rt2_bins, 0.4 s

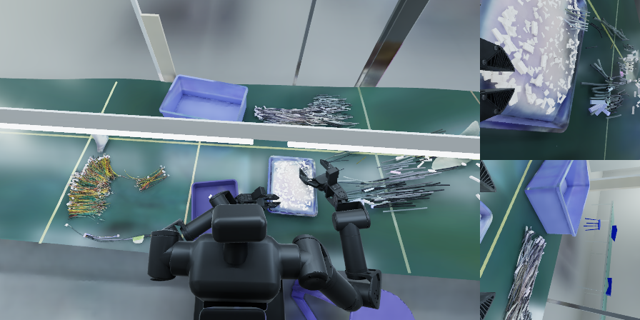R 490 -320 275, 86 41 -30, 44 -90 5, 108. L 367 -191 64, 23 -85 -47, -97 -26 1, 22. Camera -110 -24 1345, 49 3 -87, 5 -100 -1

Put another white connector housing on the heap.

0 128 128 128 128 128 128 0 126 161 144 151 132 124 183
